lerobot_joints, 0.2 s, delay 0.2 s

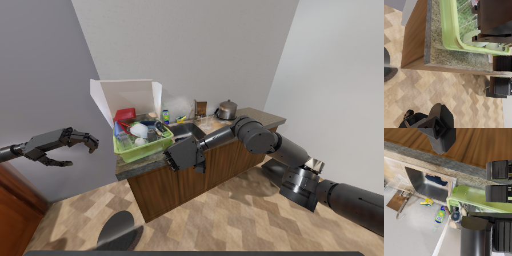R joints -29 99 -155 94 61 -60 106, 435 35 265, 84 -9 -54, -9 -100 1, 53, tips -59 -61 140, -72 -121 139, -48 -139 137, -6 -90 64. L joints -138 -5 -49 63 -1 82 94, 437 532 253, 3 -27 -96, 83 -53 18, 67, tips -58 74 135, -70 147 128, -49 175 130, -11 105 32. Torso joints 64. Base. Head 0 28. Camera 49 2 607, 88 0 -47, 0 -100 0
{"right_j1.pos": -29.0, "right_j2.pos": 99.3, "right_j3.pos": -154.6, "right_j4.pos": 94.3, "right_j5.pos": 60.7, "right_j6.pos": -60.3, "right_j7.pos": 106.2, "right_grip.pos": 43, "right_thumb_x.pos": -59.2, "right_thumb_y.pos": -60.5, "right_thumb_z.pos": 140.5, "right_index_x.pos": -72.4, "right_index_y.pos": -121.5, "right_index_z.pos": 139.1, "right_middle_x.pos": -48.3, "right_middle_y.pos": -139.4, "right_middle_z.pos": 137.4, "right_ring_x.pos": -5.7, "right_ring_y.pos": -90.1, "right_ring_z.pos": 63.9, "left_j1.pos": -138.3, "left_j2.pos": -5.3, "left_j3.pos": -49.1, "left_j4.pos": 62.6, "left_j5.pos": -0.6, "left_j6.pos": 81.6, "left_j7.pos": 94.3, "left_grip.pos": 52, "left_thumb_x.pos": -58.1, "left_thumb_y.pos": 73.5, "left_thumb_z.pos": 135.3, "left_index_x.pos": -69.7, "left_index_y.pos": 146.8, "left_index_z.pos": 128.0, "left_middle_x.pos": -48.9, "left_middle_y.pos": 175.3, "left_middle_z.pos": 130.0, "left_ring_x.pos": -11.0, "left_ring_y.pos": 104.7, "left_ring_z.pos": 32.1, "t1.pos": 64.1, "forward.pos": 0.0, "left.pos": 0.0, "turn_left.pos": 0.0, "pan.pos": 0.0, "tilt.pos": 28.2}

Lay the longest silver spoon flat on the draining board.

{"right_j1.pos": -29.0, "right_j2.pos": 99.3, "right_j3.pos": -154.6, "right_j4.pos": 94.3, "right_j5.pos": 60.7, "right_j6.pos": -60.2, "right_j7.pos": 106.3, "right_grip.pos": 44, "right_thumb_x.pos": -59.4, "right_thumb_y.pos": -60.7, "right_thumb_z.pos": 140.4, "right_index_x.pos": -72.0, "right_index_y.pos": -120.8, "right_index_z.pos": 138.7, "right_middle_x.pos": -47.9, "right_middle_y.pos": -138.6, "right_middle_z.pos": 137.1, "right_ring_x.pos": -5.7, "right_ring_y.pos": -90.1, "right_ring_z.pos": 63.9, "left_j1.pos": -138.3, "left_j2.pos": -5.3, "left_j3.pos": -49.1, "left_j4.pos": 62.6, "left_j5.pos": -0.6, "left_j6.pos": 81.6, "left_j7.pos": 94.3, "left_grip.pos": 53, "left_thumb_x.pos": -58.2, "left_thumb_y.pos": 74.3, "left_thumb_z.pos": 134.9, "left_index_x.pos": -69.5, "left_index_y.pos": 146.3, "left_index_z.pos": 127.9, "left_middle_x.pos": -48.6, "left_middle_y.pos": 174.7, "left_middle_z.pos": 130.0, "left_ring_x.pos": -11.0, "left_ring_y.pos": 104.7, "left_ring_z.pos": 32.3, "t1.pos": 64.1, "forward.pos": 18.7, "left.pos": -8.5, "turn_left.pos": 2.0, "pan.pos": 0.0, "tilt.pos": 28.2}
